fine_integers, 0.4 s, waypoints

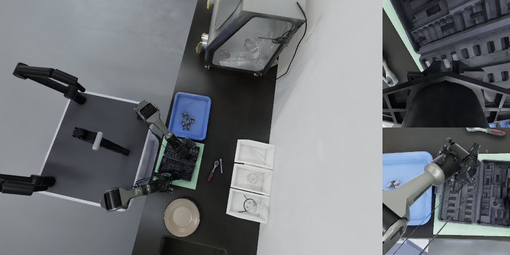R 267 -75 30, 3 35 -94, 100 5 5, 0. L 365 47 46, 26 -8 -96, -87 42 -27, 17. Camera 400 -88 1337, -4 25 -97, 98 20 1
26689,-7496,3012,-19799,-21079,-4144,0,36534,4736,4620,-15738,24912,-3175,1682

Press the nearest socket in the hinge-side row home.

26369,-7617,1905,-19851,-21054,-3996,0,37252,4733,4594,-14611,24903,-3433,1696
